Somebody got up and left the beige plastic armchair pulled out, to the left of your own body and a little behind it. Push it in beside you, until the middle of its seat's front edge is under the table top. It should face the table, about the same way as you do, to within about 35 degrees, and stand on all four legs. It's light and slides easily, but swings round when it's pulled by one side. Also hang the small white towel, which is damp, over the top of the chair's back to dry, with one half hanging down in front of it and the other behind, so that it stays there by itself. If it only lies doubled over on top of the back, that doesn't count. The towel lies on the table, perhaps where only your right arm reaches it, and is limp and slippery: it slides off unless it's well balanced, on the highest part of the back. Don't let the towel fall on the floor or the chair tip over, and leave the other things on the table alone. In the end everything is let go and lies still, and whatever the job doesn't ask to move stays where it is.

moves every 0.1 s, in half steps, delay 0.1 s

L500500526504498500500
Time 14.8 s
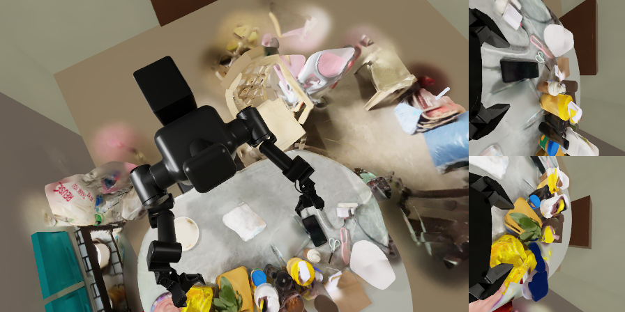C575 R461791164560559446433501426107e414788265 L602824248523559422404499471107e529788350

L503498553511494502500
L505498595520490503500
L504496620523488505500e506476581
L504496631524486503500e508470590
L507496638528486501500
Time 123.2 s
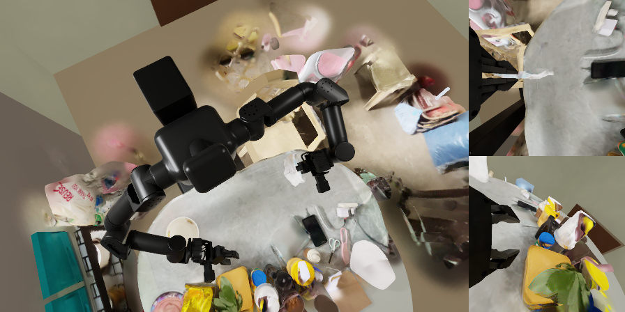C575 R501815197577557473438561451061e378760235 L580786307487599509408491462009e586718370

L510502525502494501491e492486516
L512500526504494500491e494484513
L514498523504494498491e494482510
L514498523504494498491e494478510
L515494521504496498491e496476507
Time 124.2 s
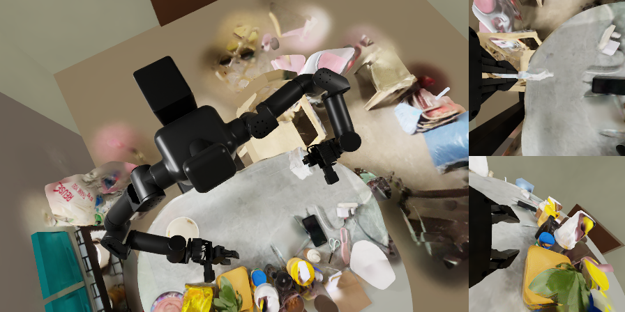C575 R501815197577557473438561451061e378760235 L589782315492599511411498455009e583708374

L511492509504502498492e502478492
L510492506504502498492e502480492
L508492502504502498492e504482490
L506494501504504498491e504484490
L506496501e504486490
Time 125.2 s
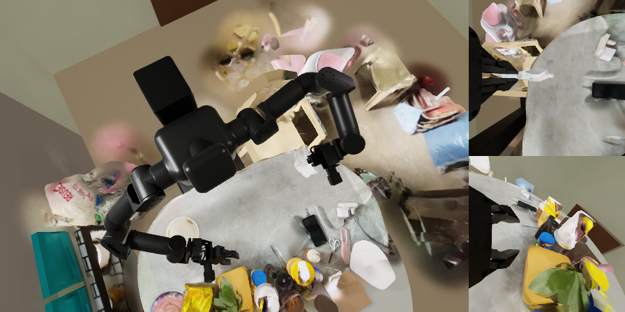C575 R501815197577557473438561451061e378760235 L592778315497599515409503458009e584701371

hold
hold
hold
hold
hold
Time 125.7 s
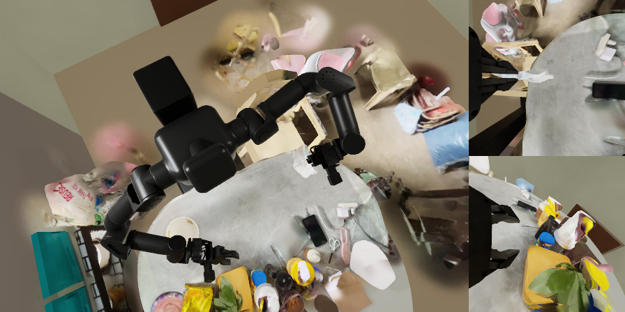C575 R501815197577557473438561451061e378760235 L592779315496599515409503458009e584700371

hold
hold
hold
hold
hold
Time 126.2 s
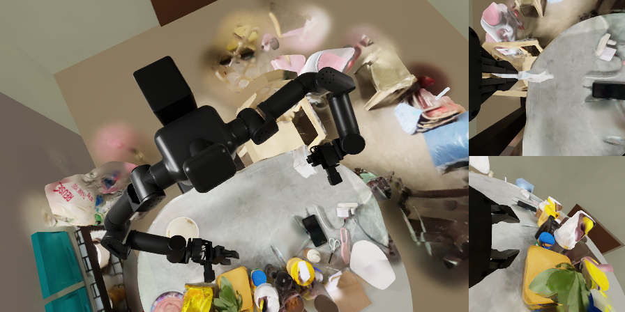C575 R501815197577557473438561451061e378760235 L592779315496599515409503458009e584700371

hold
hold
hold
hold
hold
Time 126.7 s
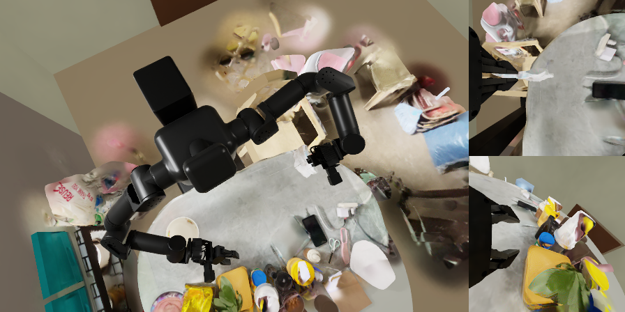C575 R501815197577557473438561451061e378760235 L592779315496599515409503458009e584700371

hold
hold
hold
hold
hold
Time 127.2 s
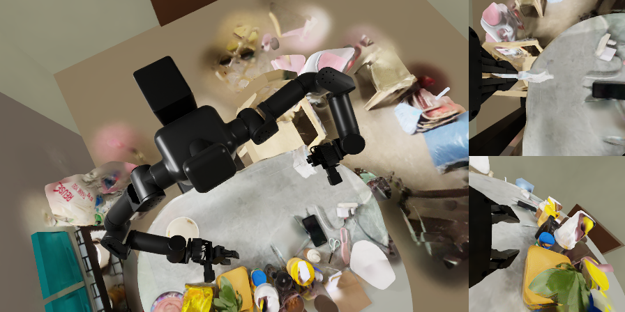C575 R501815197577557473438561451061e378760235 L592779315496599515409503458009e584700371

hold
hold
hold
hold
hold
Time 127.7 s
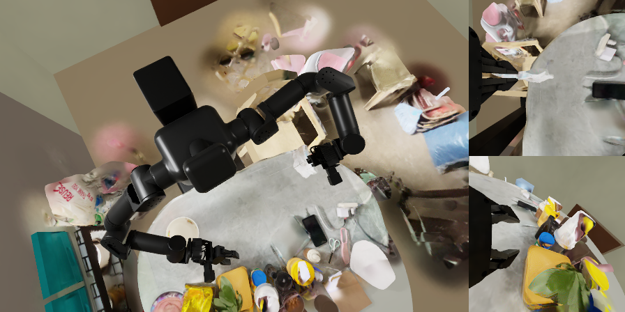C575 R501815197577557473438561451061e378760235 L592779315496599515409503458009e584700371

hold
hold
hold
hold
hold
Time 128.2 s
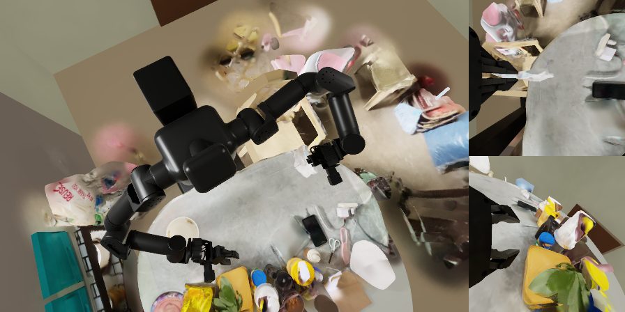C575 R501815197577557473438561451061e378760235 L592779315496599515409503458009e584700371

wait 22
L508498510500496500492
L514494520500492500492
L525488536499484497492
L533486546499478497492
L541480563499468497492
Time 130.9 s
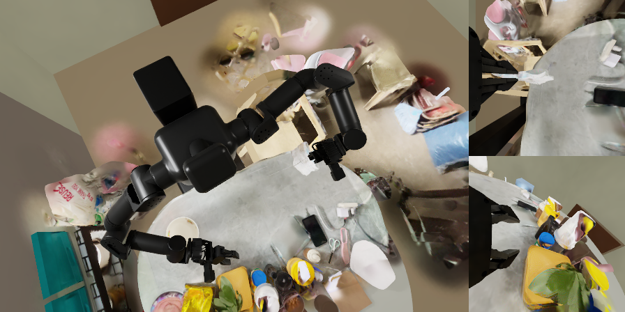C575 R501815197577557473438561451061e378760235 L596777321495599515414503449009e580695375

L544478574498464499492e457452535
L536478583500462496492
L526478591503462495492
L512480599505464496492
L504480601506464494492
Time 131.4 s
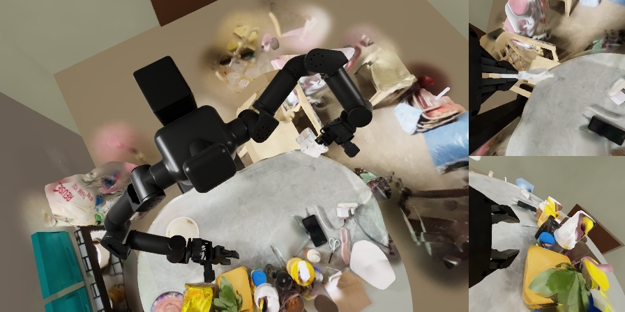C575 R501815197577557473438561451061e378760235 L603772343492599514435505424009e569684383

L497480601506462494492
L494482602505462496492e441456520
L489482601507464497492e442458514
L487482605509464496492
L478486604509464496492
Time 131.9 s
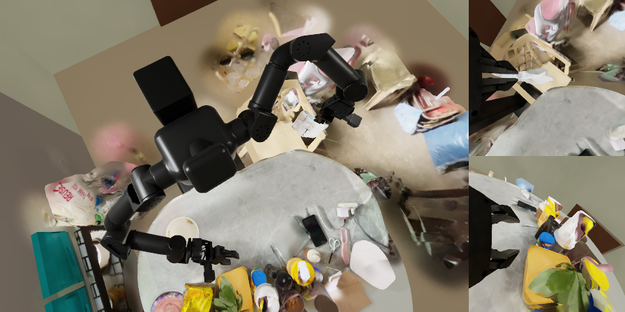C575 R501815197577557473438561451061e378760235 L601768368491598517463512408009e554675389

L473486605511466497492
L463486606512468500492
L457486608513468498492
L450488608514468499492e452472498
L447488606514470499492e456474494
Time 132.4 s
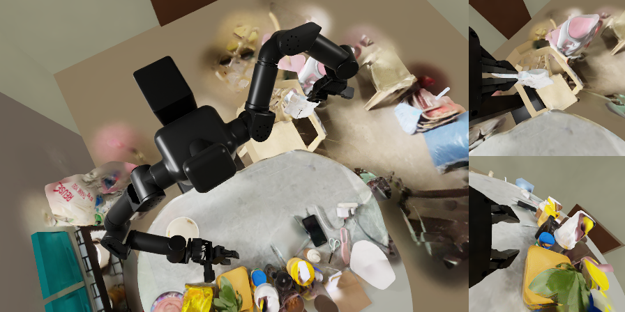C575 R501815197577557473438561451061e378760235 L592765395486596524490523403009e541669392

L442488605516470501492
L442488605514470499492
L441490607516470501492
L440494602514470499492
L438496601515478502492
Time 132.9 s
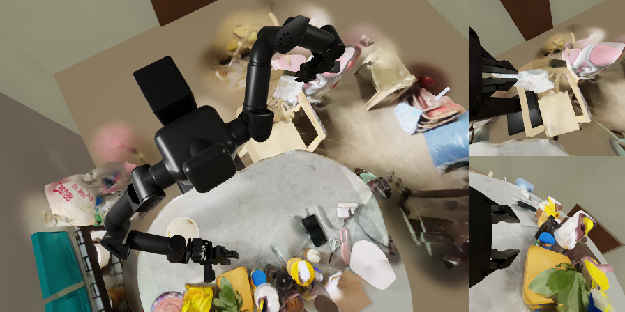C575 R501815197577557473438561451061e378760235 L577762422479592533515536408009e532666392

L436498601514484504492
L434502593513488506492
L432504592513488506492e481510512
L433504590511488505492e485510509
L431502594513488506492
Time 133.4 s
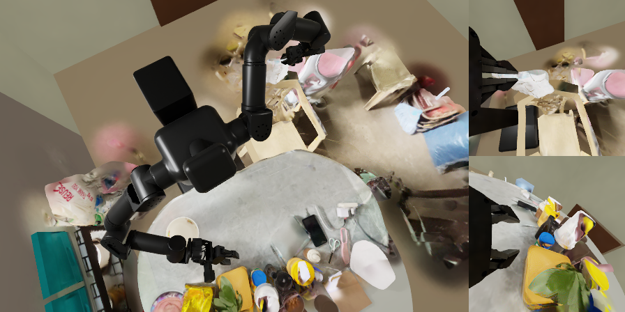C575 R501815197577557473438561451061e378760235 L560762448471586543522549416009e526670396

L432508592513486506492
L431512589513486506492
L442540575515490507492
L453568561515492507492e508544526
L473592528509496505492e514550527
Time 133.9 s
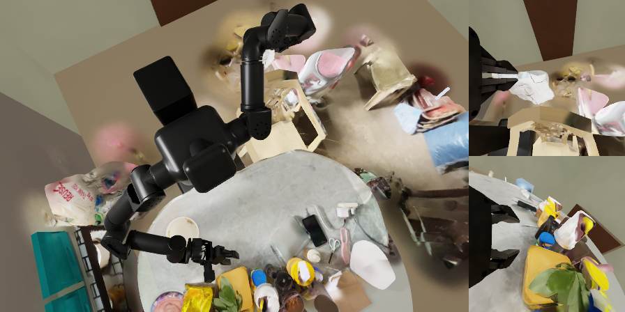C575 R501815197577557473438561451061e378760235 L545768470462577551527562426009e524677401

L489598507507500504492
L499596494504502505492
L500588488502500504492
L502570489502500504492
L502558492502500504492
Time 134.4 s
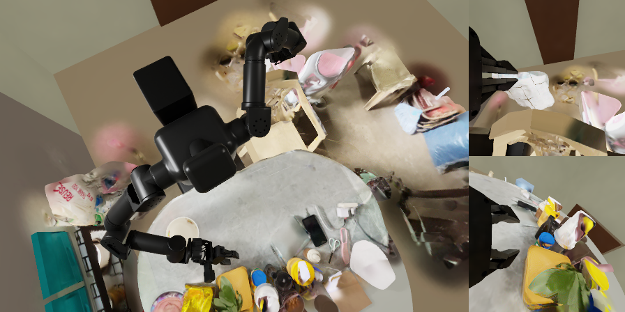C575 R501815197577557473438561451061e378760235 L544788470460572556525567430009e527688406

L503544495
L500534496502500501492
L498518499
L499508497
hold
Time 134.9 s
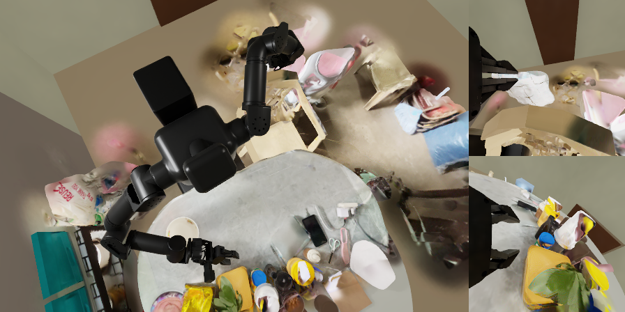C575 R501815197577557473438561451061e378760235 L544795470459571557524569431009e529694407

hold
hold
hold
hold
hold
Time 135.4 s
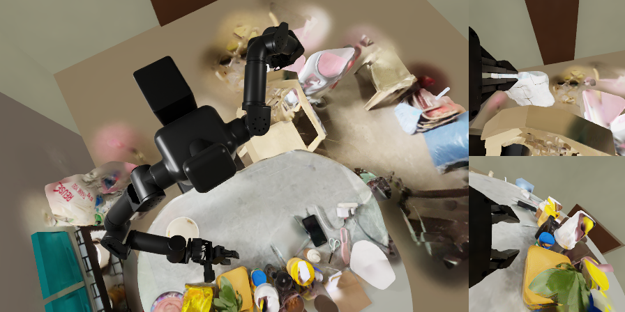C575 R501815197577557473438561451061e378760235 L544795470459571557524569431009e529694407

hold
hold
hold
hold
hold
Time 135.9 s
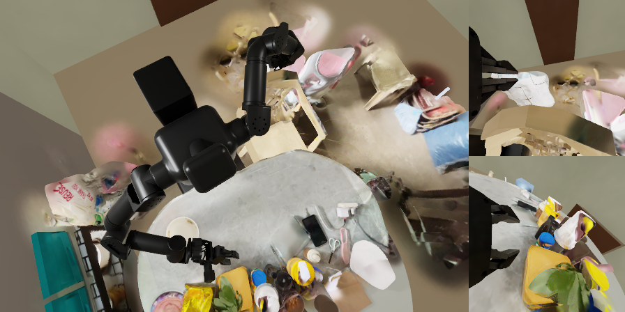C575 R501815197577557473438561451061e378760235 L544795470459571557524569431009e529694407

hold
hold
hold
hold
hold
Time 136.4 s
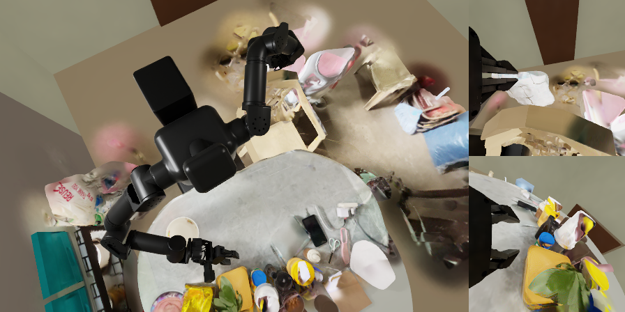C575 R501815197577557473438561451061e378760235 L544795470459571557524569431009e529694407

hold
hold
hold
hold
hold
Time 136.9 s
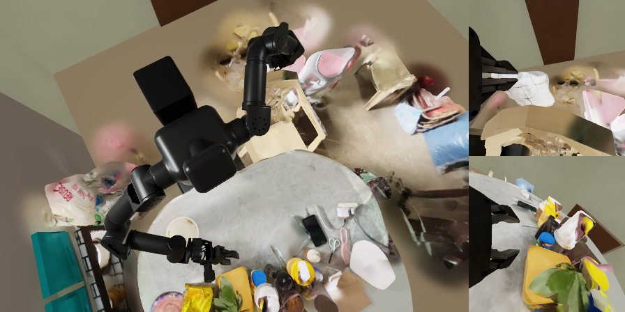C575 R501815197577557473438561451061e378760235 L544795470459571557524569431009e529694407

hold
hold
hold
hold
hold
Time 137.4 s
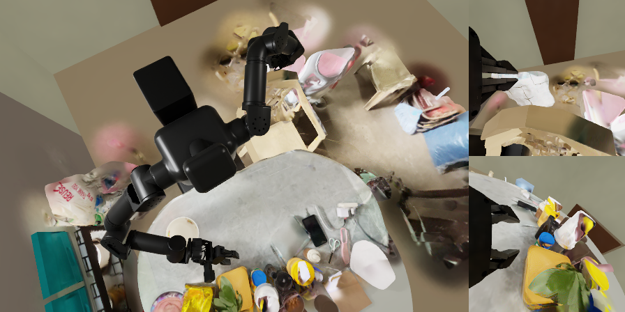C575 R501815197577557473438561451061e378760235 L544795470459571557524569431009e529694407

hold
hold
hold
hold
hold
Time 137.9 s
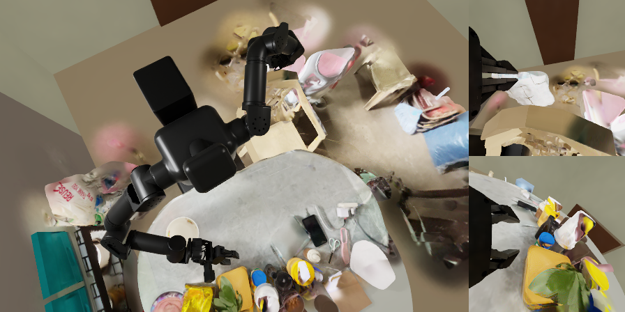C575 R501815197577557473438561451061e378760235 L544795470459571557524569431009e530694408

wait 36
L506508490502502501492
L510514480505502503492
L517526461507502507492
L520530451511502509492
L524536446511504509492
L520538449511504509492
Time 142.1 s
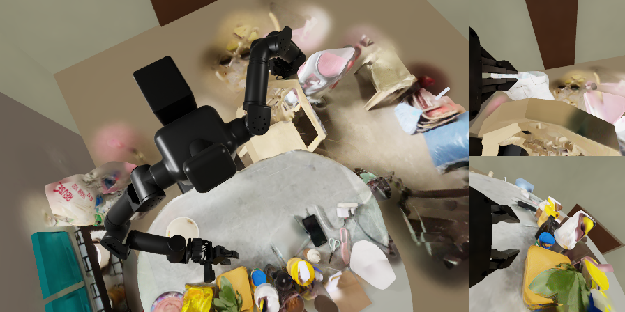C575 R501815197577557473438561451061e378760235 L548800461455562564519577439009e534699408

L519542450513504510492
L519546453514504508492
L521550454512504507492
L522552457514504508492e567542482
L521556461514504508492e581544472
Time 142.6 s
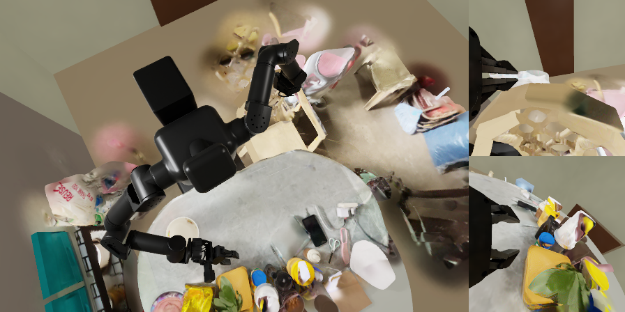C575 R501815197577557473438561451061e378760235 L553811450452550573512585449009e544709406

L519552469516506512492
L512556477515504509492
L513562480512504503492
L508558486511504502492e558554458
L507554488508502502492e546554463
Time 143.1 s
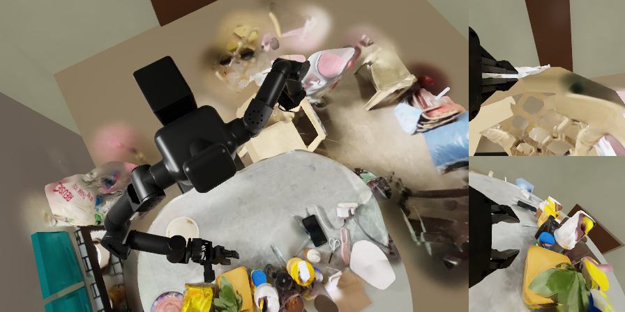C575 R501815197577557473438561451061e378760235 L554825445451537579505592461009e557723400

L511538497510506504492
L505538491506502501492
L504532490
L501526491500500500492e465540511
L499516494e469526512
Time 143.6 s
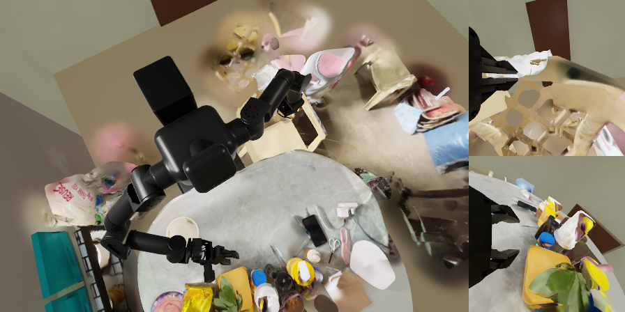C575 R501815197577557473438561451061e378760235 L556832445453530583501594467008e561733395

L494514491497496498492
L500504496
hold
hold
hold
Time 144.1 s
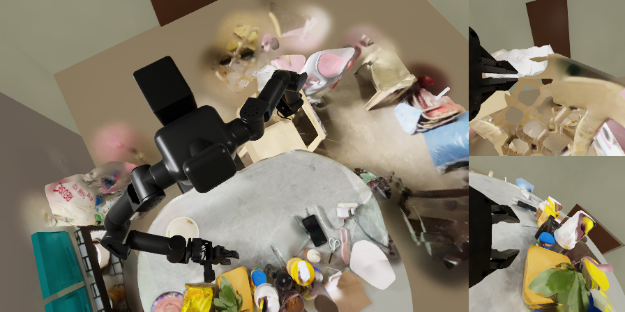C575 R501815197577557473438561451061e378760235 L556833444453531583502594466008e557736397

L498502499
L499504497
L501504498
Le487508506
Le487508506
hold
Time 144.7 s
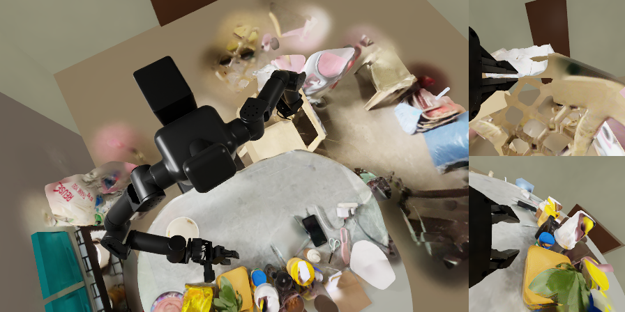C575 R501815197577557473438561451061e378760235 L556834444453531582502594466008e557736397

hold
hold
hold
hold
hold
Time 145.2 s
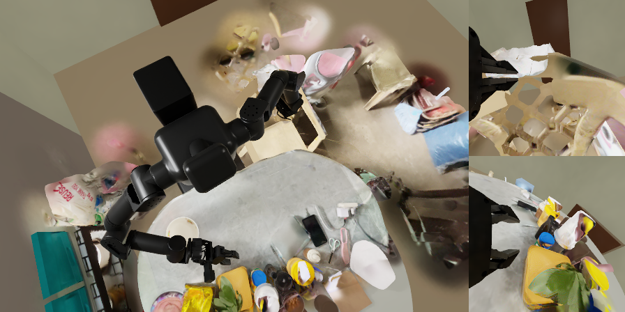C575 R501815197577557473438561451061e378760235 L556834444453531582502594466008e556737397

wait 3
L499498502
hold
hold
Le491502504
Le491502504
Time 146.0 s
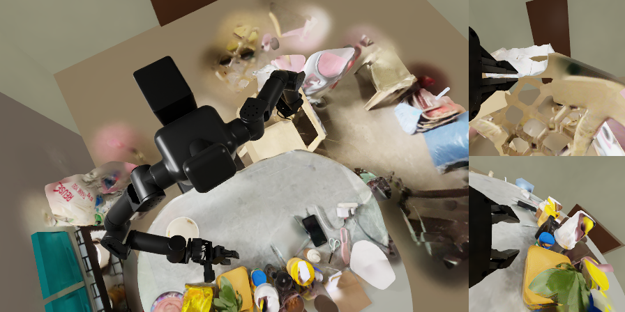C575 R501815197577557473438561451060e378760235 L556833444453531583502594466008e556737398

hold
hold
hold
hold
L500500500501500498537
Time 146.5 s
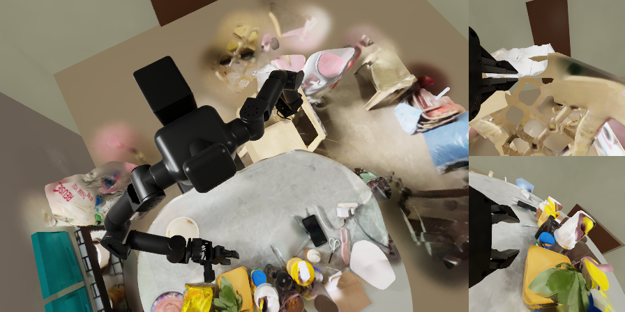C575 R501815197577557473438561451060e378760235 L556834444453531582502594466008e555737398

L500500500500500500537
L498498499500500500529
L500498500500500500510
hold
hold
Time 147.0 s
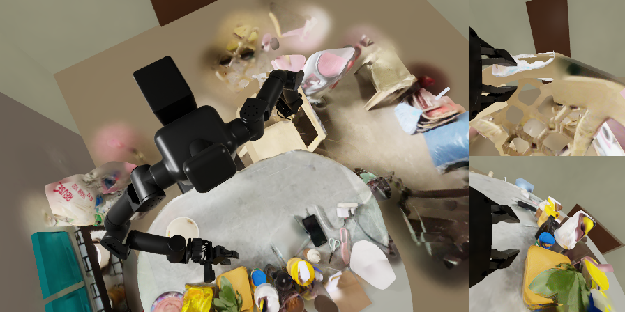C575 R501815197577557473438561451060e378760235 L556833444453531582502594466044e555737398

hold
hold
hold
hold
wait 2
L507498485497498498500
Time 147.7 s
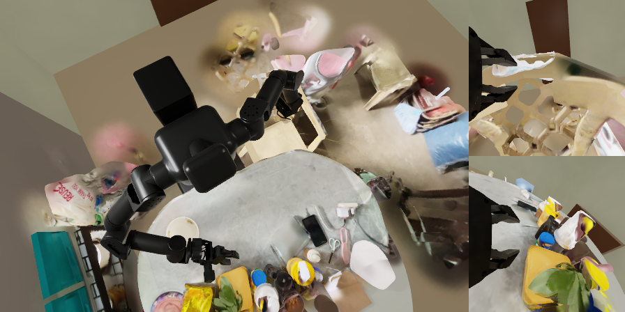C575 R501815197577557473438561451060e378760235 L556833444453531582502594466044e555735399

L516496470491498495500
L528484451486498489500
L535470439481498486500
L531464449482498487500e518426504
L521464461487498487500e518430502
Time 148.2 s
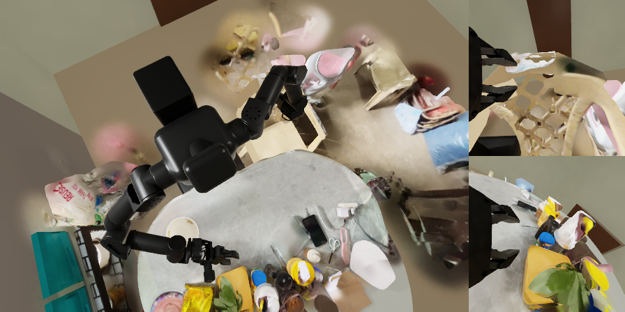C575 R501815197577557473438561451060e378760235 L562830431453547575513587453044e556727400

L515466479493502493500
L509476485494500494500
L502488492e508476498
L501496498e514484492
L501496503
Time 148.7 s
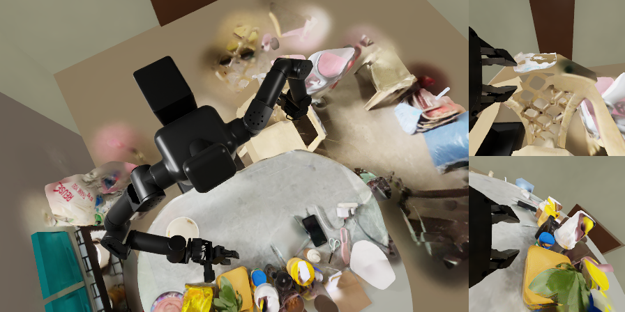C575 R501815197577557473438561451060e378760235 L565825427456553572517584449044e557718400

hold
hold
hold
L498504511
L495504523502498497500
L493506542507496497500e522492488
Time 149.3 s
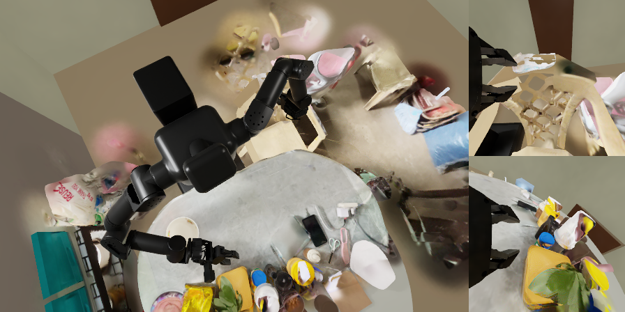C575 R501815197577557473438561451060e378760235 L565825429456553573518585450044e559717400

L489508552508496495500e527492483
L489502564509498496500
L486506564508496495500
L491506553508498495500
L495508539505498496500e509508494
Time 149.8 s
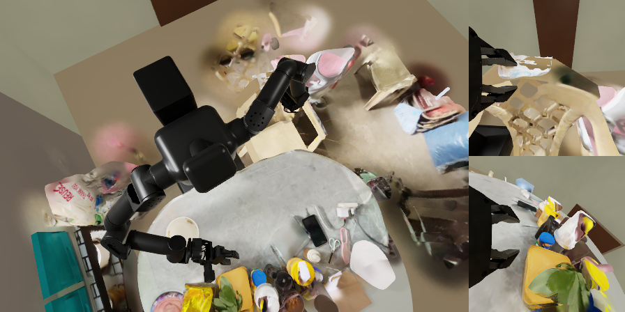C575 R501815197577557473438561451060e378760235 L562827443456551574524586455044e561717398

L496506526e510506492
L498502522503500499500
L498500515
L500500504
hold
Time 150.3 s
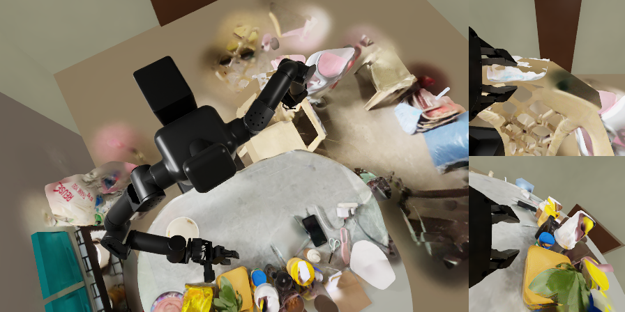C575 R501815197577557473438561451060e378760235 L561828447456550574525586456044e562719398

hold
L499504502
L497506505
L495506509
L496506510
L498506508
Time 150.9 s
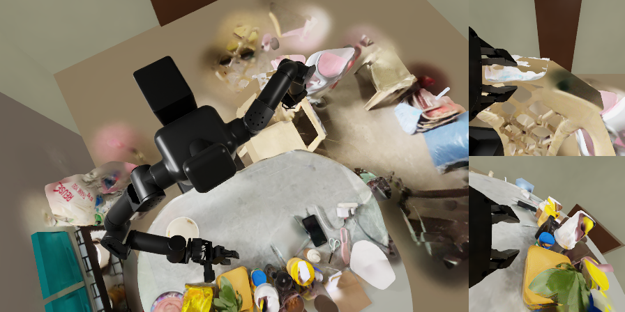C575 R501815197577557473438561451060e378760235 L560829449456551574525586456044e562719398

L498506508
L498506508
L498506508e485512509
L496506507e481512512
L500500500500500500500
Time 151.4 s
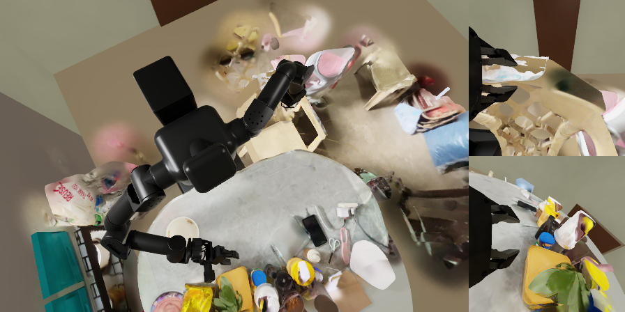C575 R501815197577557473438561451060e378760235 L560830451457550575525586456044e561721398

L500500500
hold
hold
hold
hold
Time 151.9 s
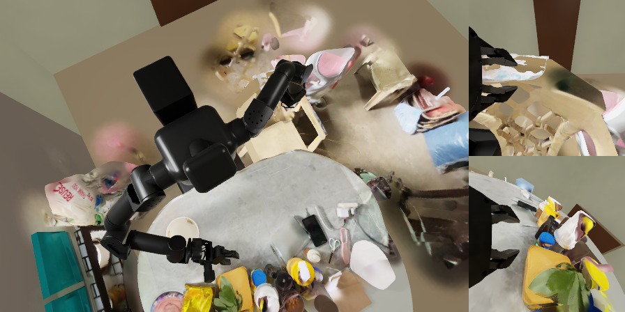C575 R501815197577557473438561451060e378760235 L560830451457550575524586456045e560721399

hold
hold
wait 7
L500500500500500500460
L500500500500500500460
L499502497498500499467
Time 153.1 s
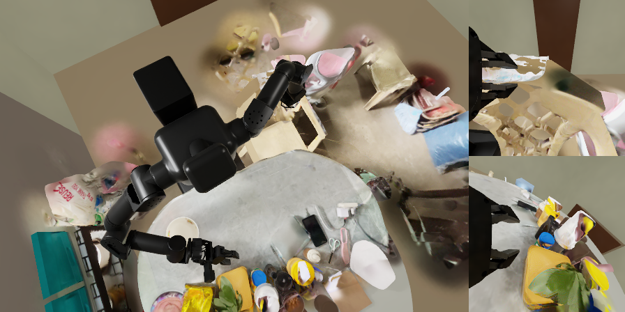C575 R501815197577557473438561451060e378760235 L560830451457550575524587456024e560721399

L501500498498500499486
L500500500500498500491
L496498502502498501491
L499498502500500500492
hold
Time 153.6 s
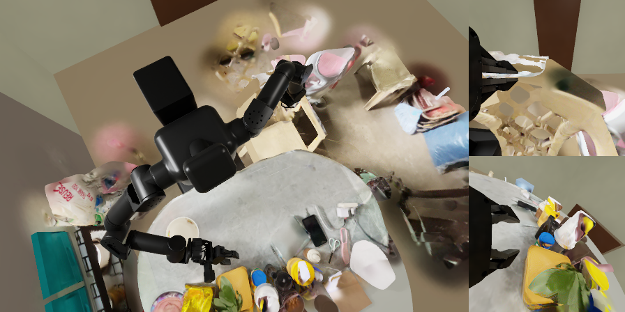C575 R501815197577557473438561451060e378760235 L560830451457550575525586456009e560721399

hold
hold
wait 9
L501502498502500501492
L502504497
L502506492505500503492
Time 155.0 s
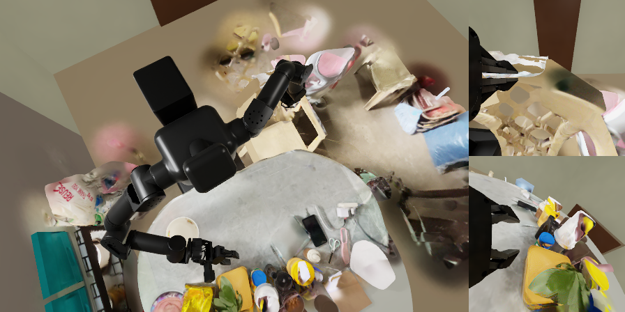C575 R501815197577557473438561451060e378760235 L560830451456550575525586456009e560722399

L504506490509500505492
L506510487507500504492e493528500
L508512486506500501492e489528503
L505514484504498500491
L507512485503500502492
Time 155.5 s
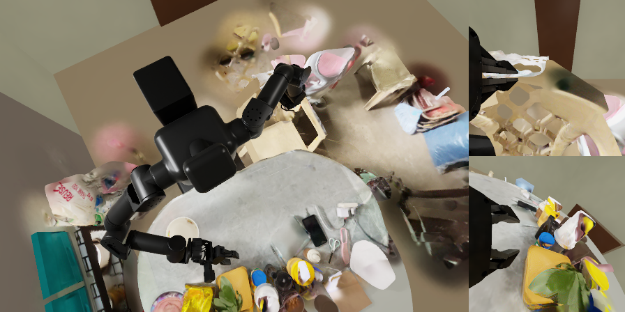C575 R501815197577557473438561451060e378760235 L560831450454542578521591463009e559727398

L507508488
L507506488502500501492e489516503
L505504491e488514504
L504510490
L507506493
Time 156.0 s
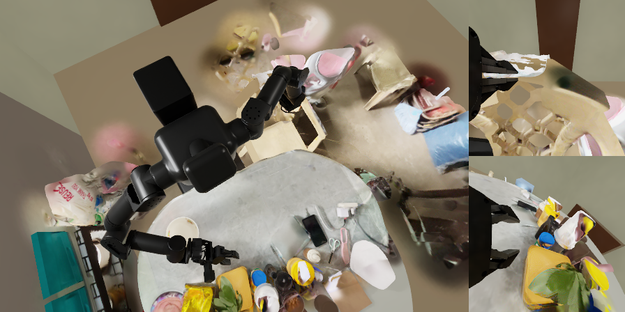C575 R501815197577557473438561451060e378760235 L560832449454540579520592465009e558730398

L504504493
L503502495
L502502497
hold
hold
